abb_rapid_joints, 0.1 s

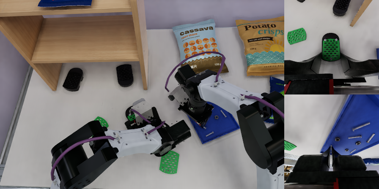R joints 29 119 80 -53 -1 -19, 297 -150 16, -3 -1 -100, 74 -67 -1, 3. L joints -59 120 70 -41 -59 -90, 294 70 19, 73 46 -51, 52 -85 -1, 65. Camera -14 -12 852, 46 9 -88, 4 -100 -8
T_ROB_R: MoveAbsJ [29.3,119.1,80.2,-53.2,-0.5,-18.9], vmax, fine, tool0;
T_ROB_R: g_MoveTo 2.8;
T_ROB_L: MoveAbsJ [-58.8,120.5,70.3,-41.1,-59.4,-90.3], vmax, fine, tool0;
T_ROB_L: g_MoveTo 65.3;

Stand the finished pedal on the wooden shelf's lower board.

T_ROB_R: MoveAbsJ [29.4,115.3,78.5,-52.9,-0.5,-21.6], vmax, fine, tool0;
T_ROB_R: g_MoveTo 0.0;
T_ROB_L: MoveAbsJ [-58.4,113.8,71.0,-46.4,-60.0,-87.9], vmax, fine, tool0;
T_ROB_L: g_MoveTo 24.2;
